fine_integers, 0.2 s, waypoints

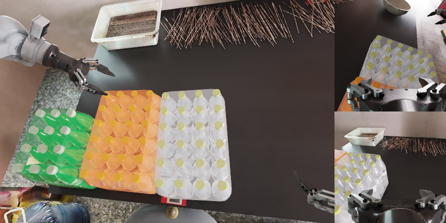R 278 -435 339, 75 36 -56, 37 -92 -9, 101. L 480 105 388, -12 -75 -65, -92 -16 35, 101. Camera 154 -211 858, 43 23 -87, 11 -97 -21
27820,-43451,33874,-25300,-4214,-13156,10067,48039,10526,38825,18894,-13653,4800,10100

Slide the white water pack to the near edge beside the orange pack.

27719,-43461,33822,-25315,-4213,-13130,10100,47215,13395,38842,18917,-13690,4819,10100
